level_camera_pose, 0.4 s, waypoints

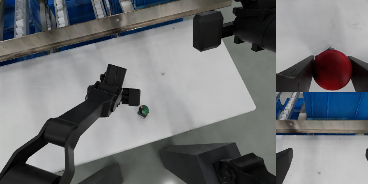R 175 310 267, -25 63 74, 95 2 30, 86. L -77 673 202, 3 93 38, 100 0 -8, 34. Camera 746, 1 95 30, 100 -1 0
R544577317475563574595502530086 L481668300503593538600500492034

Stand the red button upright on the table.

L481668300503593537600500492073
